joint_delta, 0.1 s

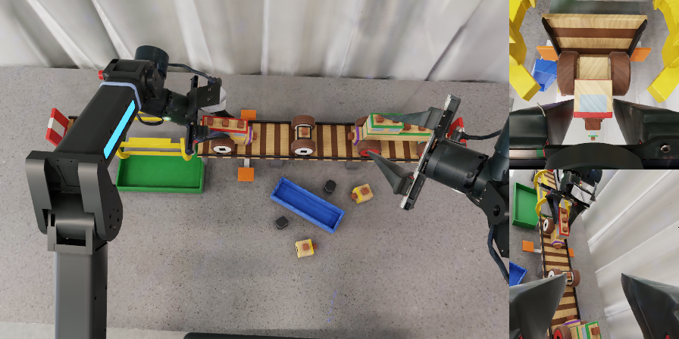R joints -12 85 53 -12 -52 101, 384 -187 322, 60 68 -43, 74 -27 61, 57. L joints -5 153 126 -59 50 85, 498 70 133, -3 -77 -63, 100 -3 -1, 46. Camera 150 3 845, 33 1 -94, -1 -100 -1

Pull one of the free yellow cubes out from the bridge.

R500470489472574599501 L503500514485511506501
